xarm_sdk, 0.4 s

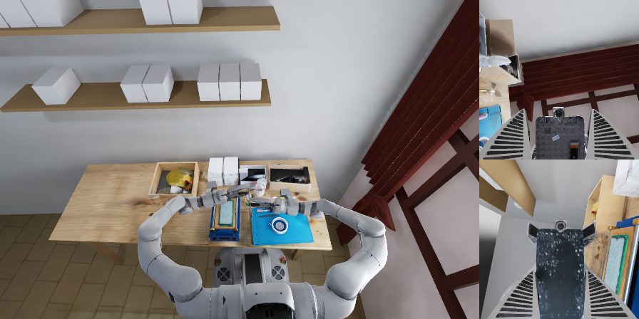R 490 6 260, 12 99 2, 18 0 -98, 70. L 562 34 270, 24 -97 5, -18 0 98, 92. Camera -95 68 1306, 64 0 -76, -1 -100 -1
right.set_servo_cartesian([489.7, 6.3, 259.6, -88.6, -10.2, -7.4])
right.set_gripper_position(494)
left.set_servo_cartesian([562.0, 33.7, 270.3, 87.3, -9.8, 14.3])
left.set_gripper_position(649)

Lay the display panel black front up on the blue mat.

right.set_servo_cartesian([484.2, -38.1, 256.7, -93.8, -10.6, -7.1])
right.set_gripper_position(424)
left.set_servo_cartesian([554.2, 65.3, 267.2, 91.6, -12.8, 11.1])
left.set_gripper_position(655)
